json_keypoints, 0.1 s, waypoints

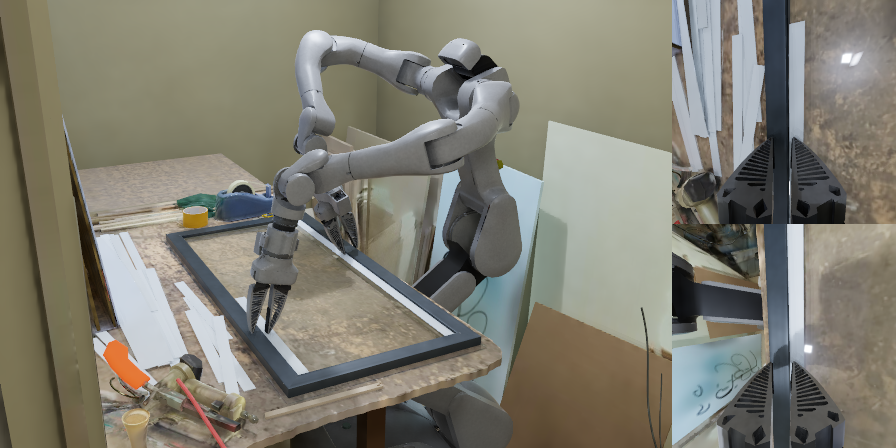R 271 -124 39, -35 -4 -94, 93 11 -35, 33. L 634 260 37, 26 3 -96, -96 -10 -27, 31. Camera 975 1684 816, -32 -88 -34, -94 35 0
{"right": {"points": [312.7, -118.7, 151.0, 246.5, -126.5, 47.8, 295.6, -120.9, 29.3]}, "left": {"points": [602.6, 256.1, 152.3, 610.0, 257.1, 29.9, 658.6, 262.2, 43.4]}}

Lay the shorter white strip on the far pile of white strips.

{"right": {"points": [323.2, -117.6, 148.8, 258.4, -124.6, 44.5, 309.0, -118.7, 26.7]}, "left": {"points": [593.4, 255.6, 149.7, 599.2, 256.5, 27.2, 648.3, 262.1, 40.2]}}
